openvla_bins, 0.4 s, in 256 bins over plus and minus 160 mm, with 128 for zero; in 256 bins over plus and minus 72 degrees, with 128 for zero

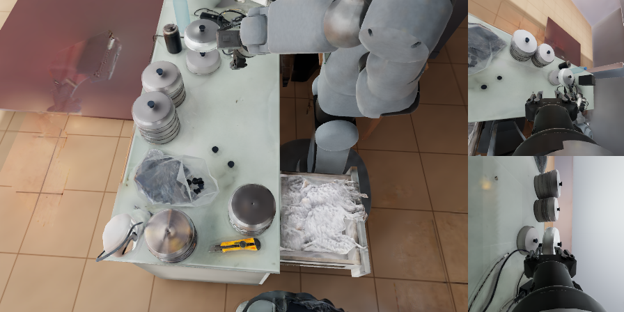R -48 -490 1275, -93 19 31, -37 -43 -83, 43. L -13 -304 987, -26 -9 96, -7 -99 -11, 41. Camera 1059, 0 -46 -89

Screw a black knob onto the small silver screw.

128 137 146 128 128 128 0 128 128 128 128 128 128 106
